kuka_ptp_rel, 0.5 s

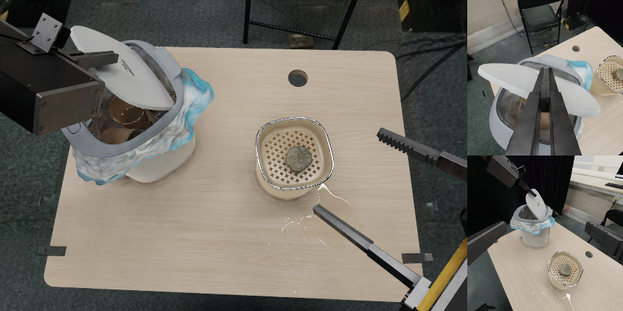R joints 150 -95 -92 -95 40 93 -18, 517 -46 443, 60 71 -37, 76 -65 0, 92. L joints -146 -93 103 -77 -21 88 9, 699 253 351, 61 -35 -71, -51 -86 -1, 0. Camera 439 61 737, 31 3 -95, 4 -100 -2

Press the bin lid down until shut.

L: PTP_REL {A1 3.84, A2 2.35, A3 -1.70, A4 -5.21, A5 -2.77, A6 2.10, A7 3.30}
